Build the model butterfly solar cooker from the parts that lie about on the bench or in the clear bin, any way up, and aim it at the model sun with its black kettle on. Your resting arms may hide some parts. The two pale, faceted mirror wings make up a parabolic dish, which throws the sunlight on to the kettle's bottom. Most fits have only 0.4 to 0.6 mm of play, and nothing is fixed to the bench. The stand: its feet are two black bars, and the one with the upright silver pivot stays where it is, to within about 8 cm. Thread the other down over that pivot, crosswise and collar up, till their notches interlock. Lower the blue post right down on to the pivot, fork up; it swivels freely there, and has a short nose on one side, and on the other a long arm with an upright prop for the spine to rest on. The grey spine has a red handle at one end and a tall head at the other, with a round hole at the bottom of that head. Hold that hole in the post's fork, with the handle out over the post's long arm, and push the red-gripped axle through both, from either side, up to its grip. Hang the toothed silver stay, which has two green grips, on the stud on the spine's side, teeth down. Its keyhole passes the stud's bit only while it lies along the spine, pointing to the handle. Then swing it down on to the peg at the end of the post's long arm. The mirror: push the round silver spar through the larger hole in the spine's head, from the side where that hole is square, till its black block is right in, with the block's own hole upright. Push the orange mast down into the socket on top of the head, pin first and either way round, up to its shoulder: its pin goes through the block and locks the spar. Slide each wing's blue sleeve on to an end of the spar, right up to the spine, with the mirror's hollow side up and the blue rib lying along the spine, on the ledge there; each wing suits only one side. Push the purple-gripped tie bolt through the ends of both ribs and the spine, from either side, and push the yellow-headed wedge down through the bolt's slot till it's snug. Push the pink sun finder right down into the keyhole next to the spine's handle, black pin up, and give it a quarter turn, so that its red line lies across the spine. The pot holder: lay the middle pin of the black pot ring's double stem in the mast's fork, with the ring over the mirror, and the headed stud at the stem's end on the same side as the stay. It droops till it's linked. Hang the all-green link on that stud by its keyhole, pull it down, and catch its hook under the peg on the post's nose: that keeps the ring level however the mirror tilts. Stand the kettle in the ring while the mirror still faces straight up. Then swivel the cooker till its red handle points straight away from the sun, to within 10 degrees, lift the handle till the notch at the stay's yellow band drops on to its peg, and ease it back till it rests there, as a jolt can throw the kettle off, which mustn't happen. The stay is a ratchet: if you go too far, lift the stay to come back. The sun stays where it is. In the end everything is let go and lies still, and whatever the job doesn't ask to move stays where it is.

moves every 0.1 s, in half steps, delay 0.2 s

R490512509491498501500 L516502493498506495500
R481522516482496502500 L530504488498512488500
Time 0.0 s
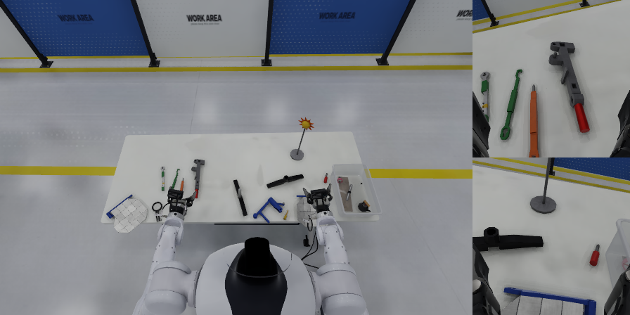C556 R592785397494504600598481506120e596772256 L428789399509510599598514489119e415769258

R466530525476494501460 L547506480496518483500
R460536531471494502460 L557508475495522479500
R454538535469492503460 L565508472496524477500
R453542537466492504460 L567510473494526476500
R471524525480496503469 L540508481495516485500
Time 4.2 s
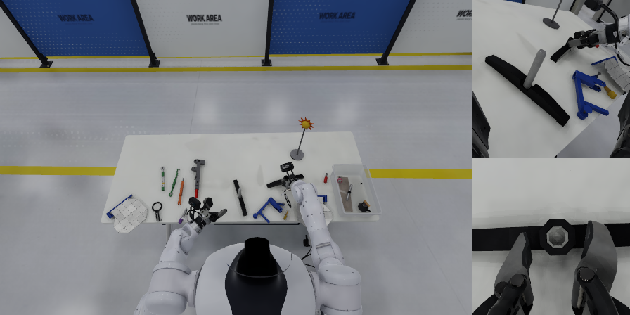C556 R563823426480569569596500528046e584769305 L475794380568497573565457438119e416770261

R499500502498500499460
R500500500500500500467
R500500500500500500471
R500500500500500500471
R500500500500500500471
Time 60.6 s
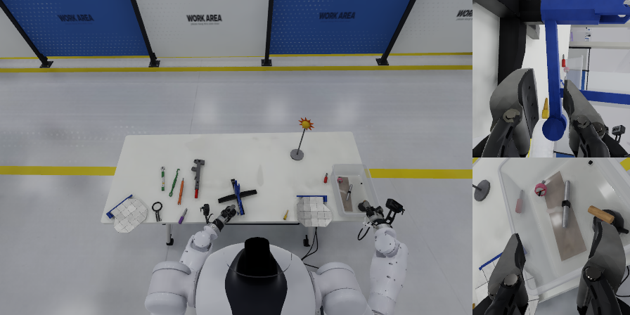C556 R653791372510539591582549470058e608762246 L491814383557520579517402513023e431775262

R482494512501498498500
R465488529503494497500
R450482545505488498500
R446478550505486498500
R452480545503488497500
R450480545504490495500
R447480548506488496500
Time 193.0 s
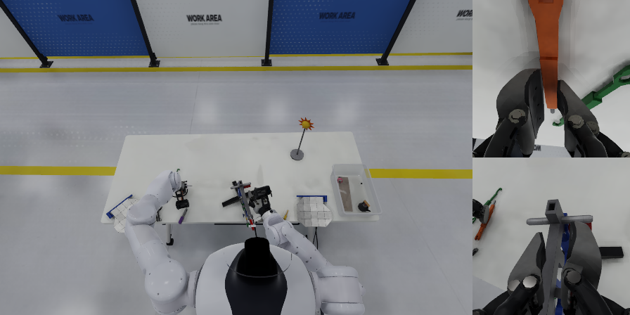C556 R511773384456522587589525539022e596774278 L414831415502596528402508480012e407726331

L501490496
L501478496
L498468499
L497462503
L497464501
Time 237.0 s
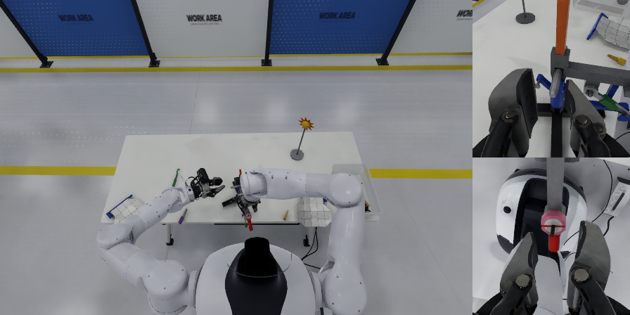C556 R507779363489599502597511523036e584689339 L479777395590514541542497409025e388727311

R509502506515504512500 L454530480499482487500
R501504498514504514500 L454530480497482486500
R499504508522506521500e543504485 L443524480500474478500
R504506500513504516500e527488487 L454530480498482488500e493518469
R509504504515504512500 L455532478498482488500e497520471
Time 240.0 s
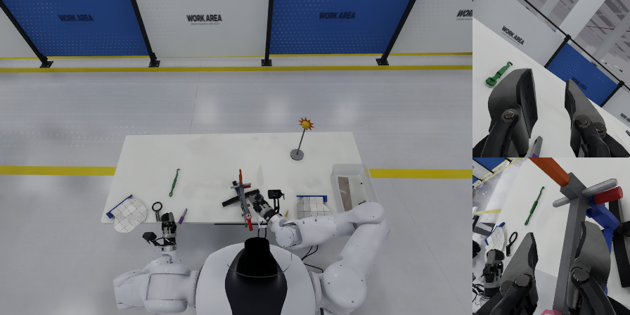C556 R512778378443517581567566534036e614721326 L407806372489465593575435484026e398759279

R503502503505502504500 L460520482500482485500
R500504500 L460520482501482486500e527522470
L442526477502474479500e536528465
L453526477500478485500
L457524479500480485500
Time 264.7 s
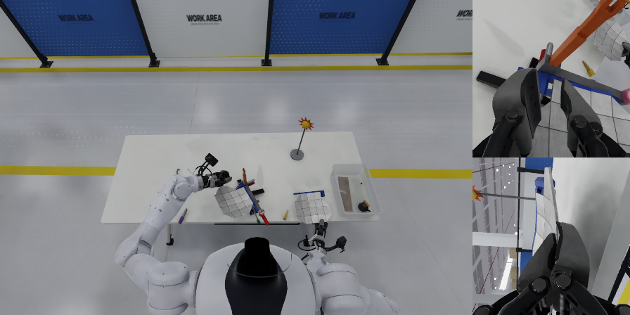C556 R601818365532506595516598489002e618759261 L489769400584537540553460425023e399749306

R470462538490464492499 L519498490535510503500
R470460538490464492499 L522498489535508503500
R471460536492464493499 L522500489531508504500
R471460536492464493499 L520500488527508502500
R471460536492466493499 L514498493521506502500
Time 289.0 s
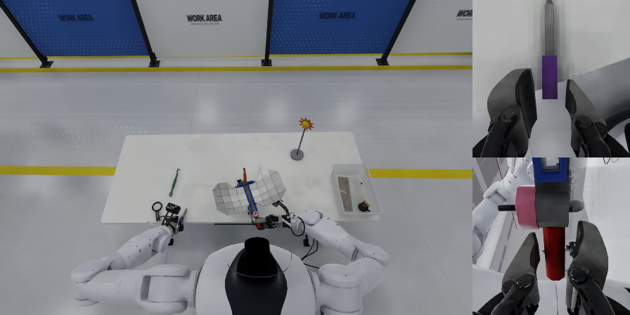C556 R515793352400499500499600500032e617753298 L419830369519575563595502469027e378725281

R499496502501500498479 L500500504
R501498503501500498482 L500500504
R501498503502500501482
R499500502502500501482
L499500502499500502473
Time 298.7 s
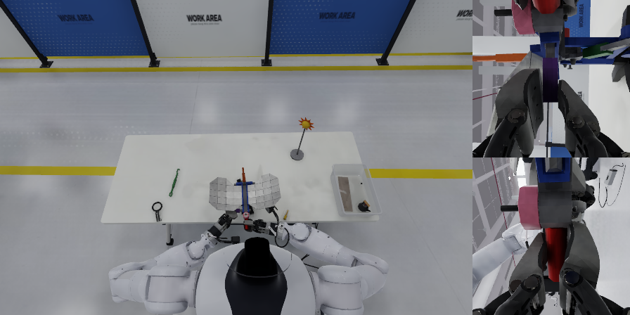C556 R502793352403500526500600501019e617758291 L493793369569494572505600504013e394754285

L511498500e509512493
L511500500
L511500500
L506498500
L504498500
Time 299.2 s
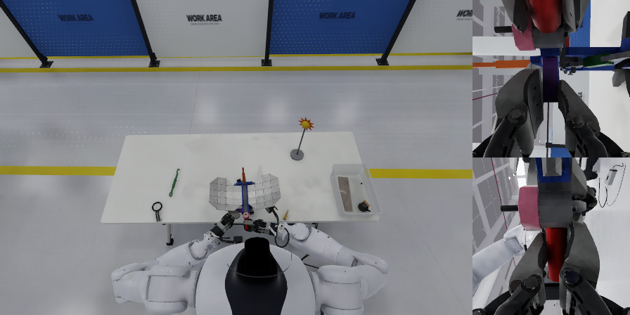C556 R502793352403500526500600501019e617758291 L496793369569494573505600504013e395756285

L500500500
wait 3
R501500498500500500514 L500500500500500500514
R501500498500500500511 L500500500500500500511
R500500500498500499509 L500498500500500500508
R504506506 L500498500
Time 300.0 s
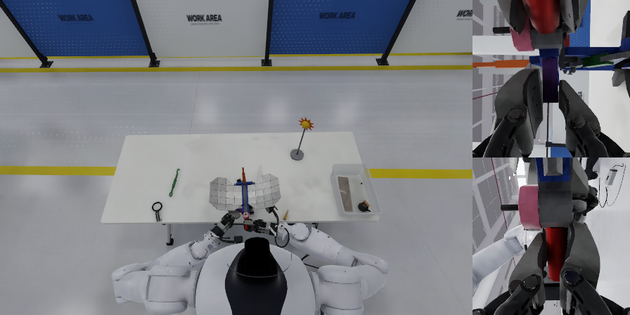C556 R501793352403500526500600501023e617758291 L496793369568494573505600504019e396756285

R505504504
R505502504
R514502501 L493500491
R522502498 L485502483
R542500493501502498500 L476500469497500501500
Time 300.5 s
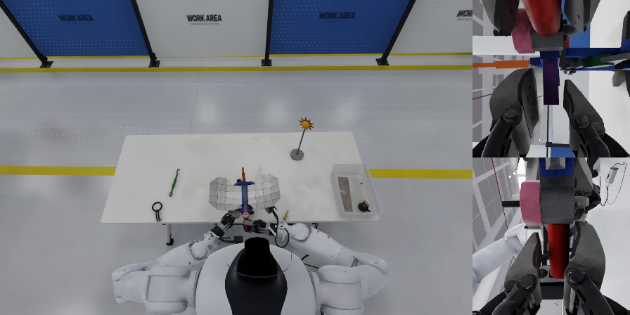C556 R502793352403500525500600500028e617757291 L496793369569494573505600504023e395755284

R554498489501502496500 L469498460495502502500
R567494494502504490500 L481488456487504506500
R569488499503508486500 L495482459482506508500
R554488504503506488500 L504478469487506506500
R552490505505506483500 L514478475484508509517
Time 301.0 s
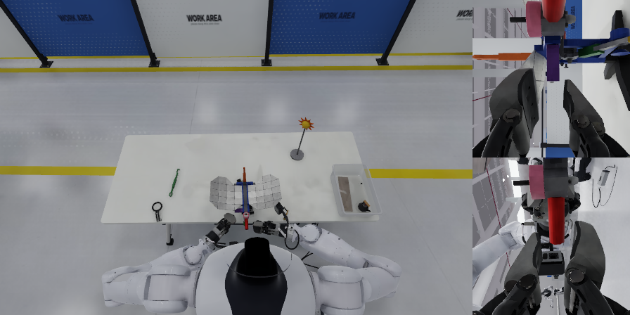C556 R514792350404505528505600501028e624750287 L491792361570500572502600497023e389749281

R563488510507508477500 L525474475478510513517
R558486510506508479500 L528464479481510510511
R556488511507508477500 L533464483482510512500
R563488514508508473500 L539468483481512516500
R555488513506506479500 L535468488485510511500
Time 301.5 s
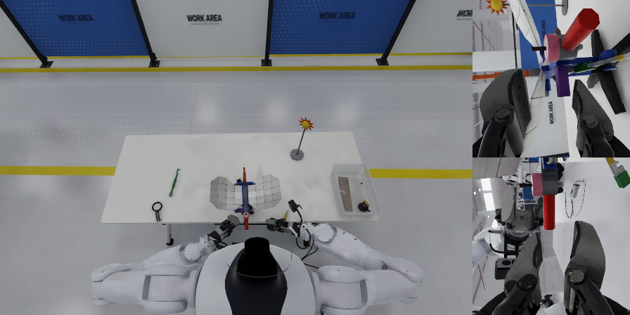C556 R529790352408520535523597504028e633737282 L496787354574520565492598479039e385742282

R553488512507506477500 L542472493486512514500
R563492514509506471500 L552480493486516520500
R552492514509504478500 L546474499493512512500
R550492515509504478500 L550482505494514515500
R562494516510506470500 L561496505493518523500
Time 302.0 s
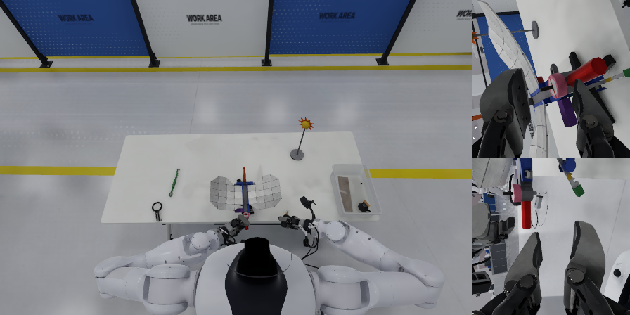C556 R544789355417537542544589508028e639723277 L506783351575541551474590466040e387744289

R548492515509504478500 L550488509499512514500e548542543
R544492513509502478500 L553500512504514517500e554538547
R559496515509504471500 L561518514505518526500
R546492514508504480500 L551508514505514515500
R542492513509504478500 L548512515509512514500
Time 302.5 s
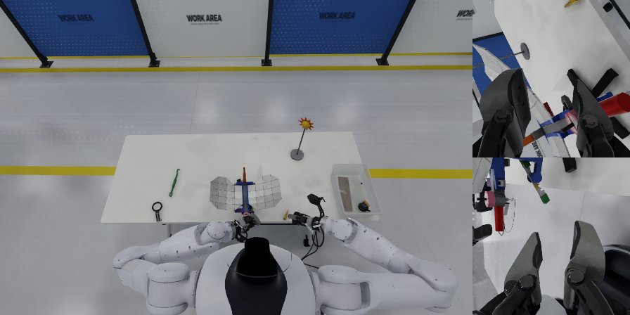C556 R558789358429551548563577512028e640714274 L519784351572557539453582468040e398752300

R556494516512504470500 L551532518514516525500e560492577
R542492513509504478500 L545520511510512517500e544482569
R541492512509504478500 L540522518514512519500
R552492514512504470500 L546538520519514527500
R538492513510504480500 L536526512512510518500
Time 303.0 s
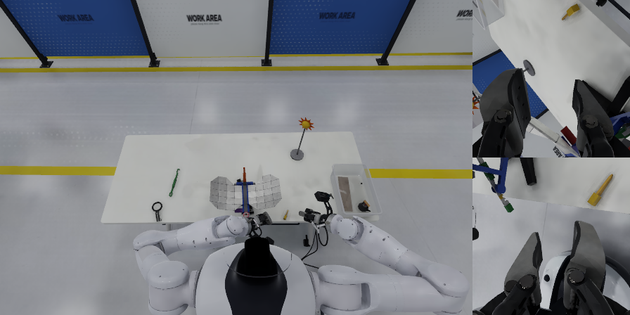C556 R570788361442561554578560515028e641706271 L530789354567565536437575481040e412753316

R534490511510504480500 L535526510515510517500e545474550
R551490514512504470500 L538540519523512524500e561466559
R558484517516506465500e495464496 L546548520528514528500
R554482517518508466500e496466499 L544550520528512528500
R549484513513508467500 L540552514528510528500e583480535
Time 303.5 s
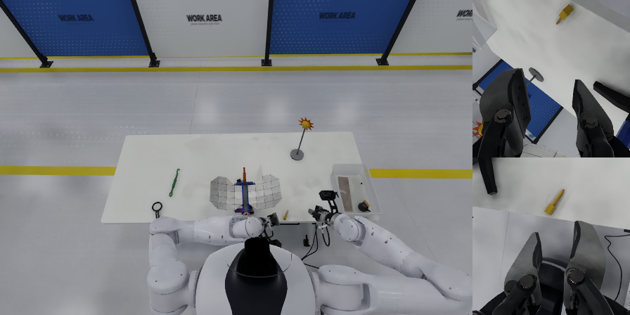C556 R582787365461567563591538516028e640700269 L539798358557571541422563500040e426749327

R547482512513508467500 L535552514529510529500e586476532
R538478513514508471500 L532548513530510527500
R526484506510506480500 L526544510525508523500
R517488505508504486500 L522536504519506518500e559486508
R514492503504504489500 L516530504514504514500e553482508
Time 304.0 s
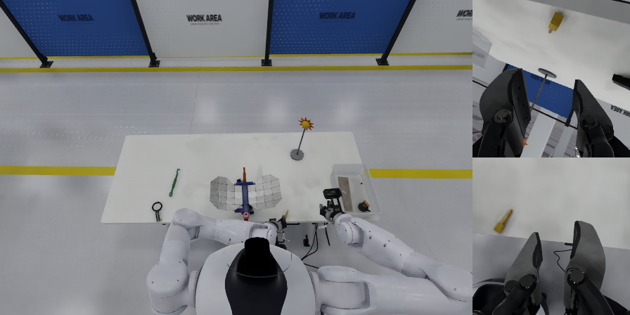C556 R594782368485566573599509512028e640695268 L548811362544571555410540519040e445746334

R506494502503502493500 L513520505515504512500
R504494501 L509518506513502510500
R504498500501500496500 L507516503510502508500e535484505
R504498500 L506516500506502507500e536476508
R502498501 L508504507507504505500
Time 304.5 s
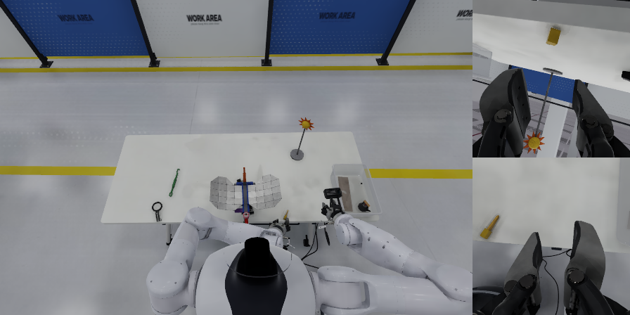C556 R597781369492564576599501510028e639694268 L551817363537570561407527526040e456745334

L506506507507502505500
L505510504509502506500
L504512501509502506500e533482503
L503508499e526480506
L504496506
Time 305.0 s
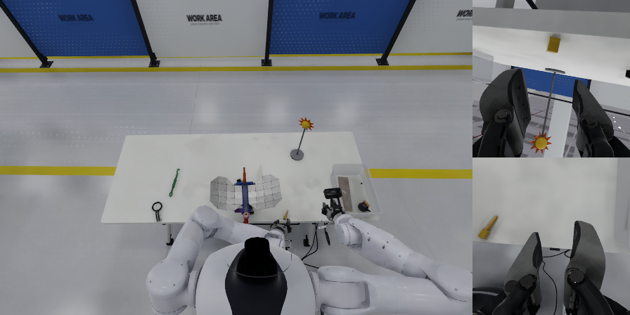C556 R597781369492564576599500510028e639694268 L552820363535568564407521528040e461742335

L502496505
L500498504
L500498504
hold
hold
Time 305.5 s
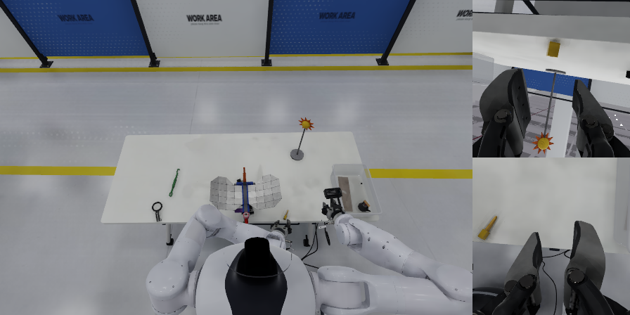C556 R597780369492564576600500510028e639694268 L553821363535568565406520529040e464740335

hold
L503508508498498499500
L509516516
L512526524497498501500
L513530527e537488493
L511530526e538490491
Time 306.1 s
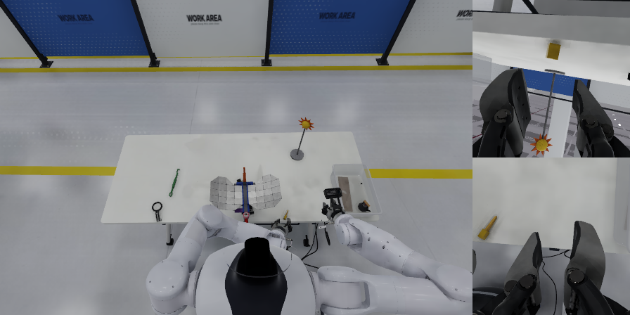C556 R597780369492564576600500510028e639694268 L554822366534568565406520528040e466740335

L513524527501500503500
L509520521
L506516511
L503512503
L502508501
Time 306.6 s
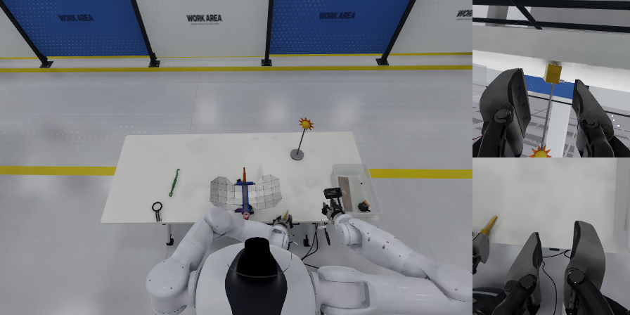C556 R597780369492564576600500510028e639694268 L557828372533568565406520528040e473738333

L501506498
L501504498
L500504496497500501460
L500502496497500501460
L499502497500500500474
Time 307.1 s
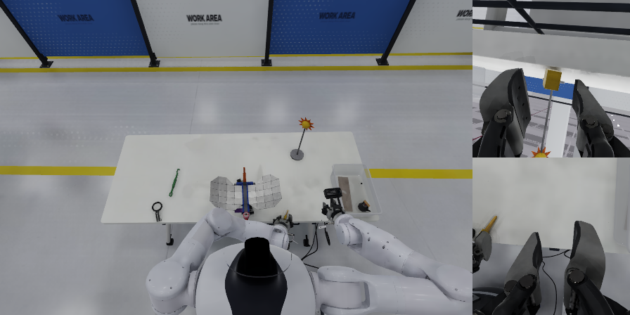C556 R597780369492564576600500510028e639694268 L557829373533568565406520528033e474739332

L499502497500500500489
L499502497500500500490
L501502498500500500490
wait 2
L498496499
L497490497
L496478499
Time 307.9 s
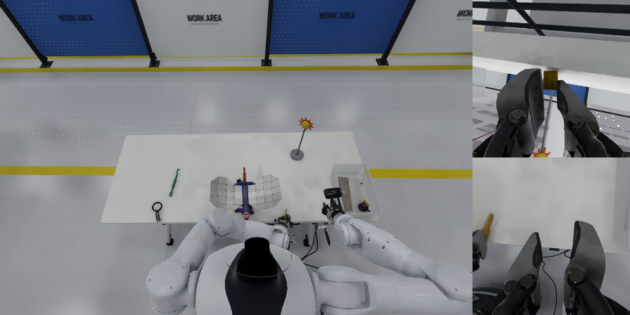C556 R597780369492564576600500510028e639694268 L557829372533568565406520528011e474739332

L497470503
L497466503
L497468503
L499474504
L500480506
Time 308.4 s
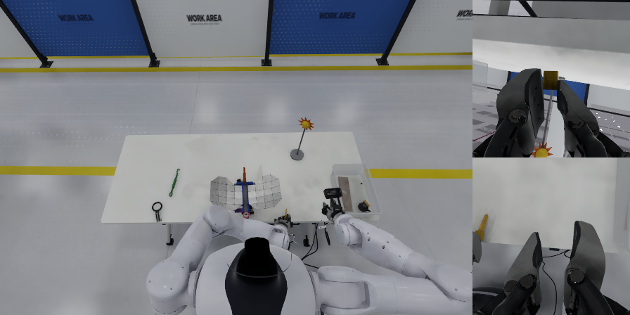C556 R597780369492564576600500510028e639694268 L557824371533569565406520528011e472736334

L499488504
L498492506
L499496504
L499498504
L499498504
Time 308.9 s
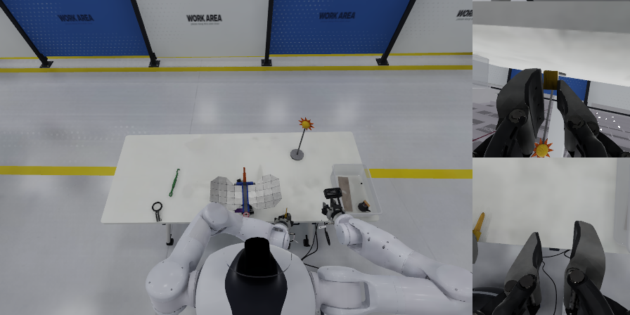C556 R597780369492564576600500510028e639695268 L557821371533569565406520528011e470735336

L499498504
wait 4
R483494515500492500500 L493500495493494497490
R469488531497484501500 L487500489484490496490
R456480545497478503500 L485498483479488494490
R452476550497476503500 L482498480476486490490
R461476545499480504500 L484498485481488493490e485484511
R459476544499478502500 L483498484481486493490e487482512
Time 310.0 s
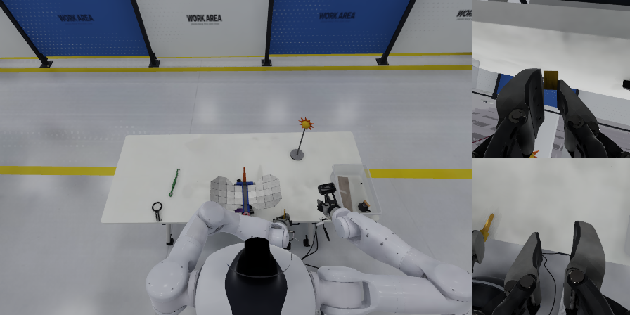C556 R590779374482567572597502523028e640701271 L554821369531574559405526518011e467735337

R452476545499474502500 L483492483481486493490
R454476544500478504500 L485492483481486493490
R453476542501478503500 L483492484480484492490
R445478541500472500500 L480492479478480491490e480484512
R452478535501476503500 L483494483481484493490e487476512
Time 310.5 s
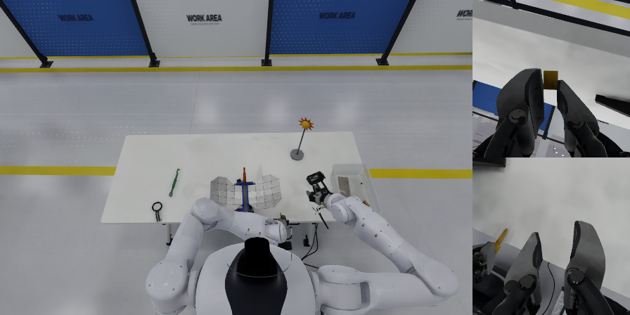C556 R578775383466569564590504543028e640717278 L549820365529582549406533500011e461733339

R454478534501478503500 L485486490486484492490
R444480532500472500500 L478486485482480491490
R448482527502476501500 L484490485484484491490
R450482528502478501500 L483488483482482491490e480484507
R440484526501472498500 L482484480480476490490e477482508
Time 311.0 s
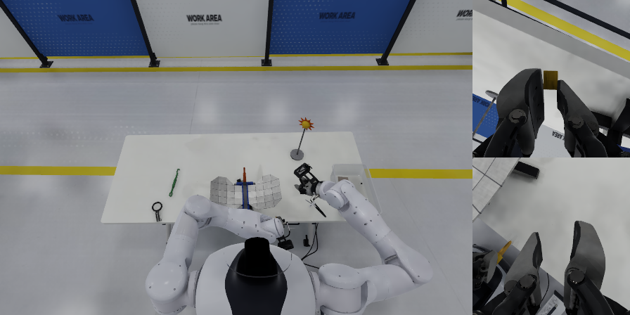C556 R564771390451569553577505564028e634731290 L544817360528588539410538479011e456731341

R448482522502476501500 L484482491488482493490
R451482521502476501500e465524551 L485482490487482490490
R442484520501472498500e455524560 L481480484483476489490
R448482518502478501500 L484484487486480492490
R451480519503478499500 L484482487487482490490
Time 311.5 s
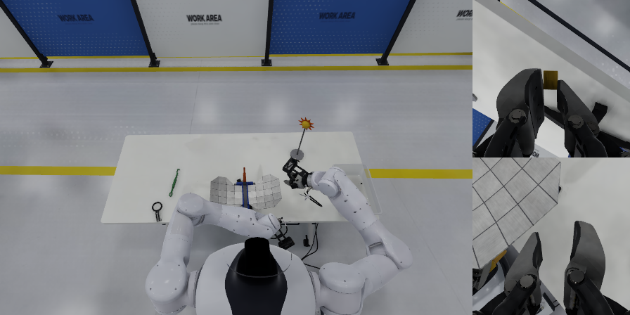C556 R551768395441569541560504580028e626737302 L540814356529591531419540457011e449729342

R440484517501470498500 L481478484485476490490
R445482515500476500500 L483482489488480491490
R451482515502478501500 L485480490488480491490
R440480515503470499500 L479474487485476488490
R446482511500476500500 L485478490487480489490
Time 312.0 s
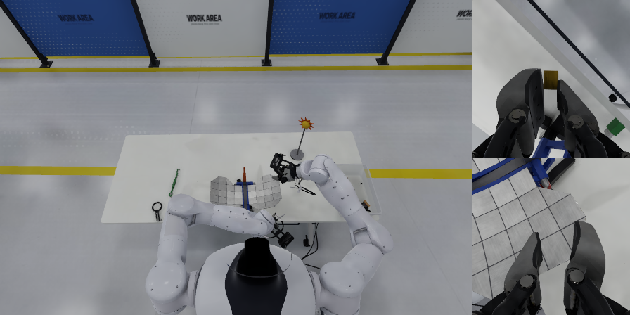C556 R537764398434570528540502591028e616739316 L535809353530592526432540439011e441730342

R450482512502478501500 L482478491487480489490
R441482513503472499500 L480472492485474488490
R448482512502476501500e463464544 L483476495490480492490
R452480513502478501500e464456542 L482472497489478489490
R450482512501474498500 L476466495485472483490
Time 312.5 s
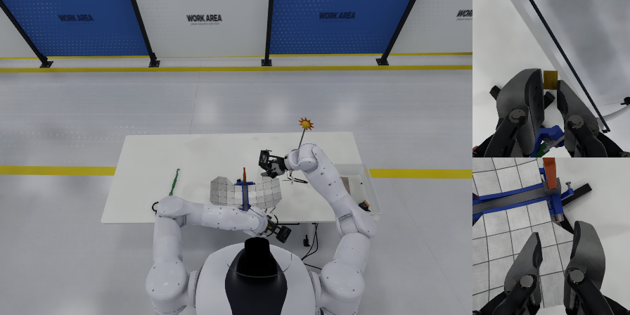C556 R523759400429569512517501599028e604736327 L531802351534591522450538422011e432731340

R450482508501478498500 L471458502484468481490
R470486510503486499500 L471458503484468481490
R489494506500494500500e493472512 L470458510483470478490
R495496502e504474506 L469458513483470478490
R503500503 L466458525481472477490
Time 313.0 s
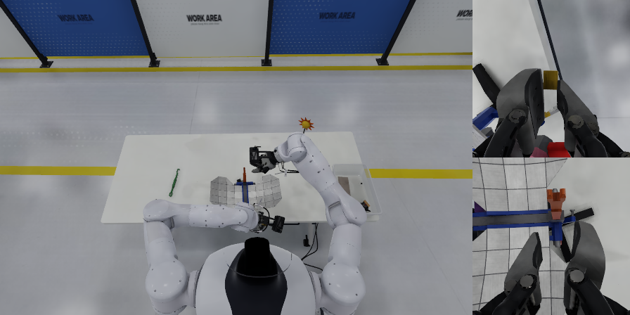C556 R512756402428569500500499600028e596728335 L525792350543588520477532408011e420731336

L467460530479474477490
L464466542478476479490
L468472543480482481490
L476482540486486486490
Re506488500 L480490533487490489490e484508485
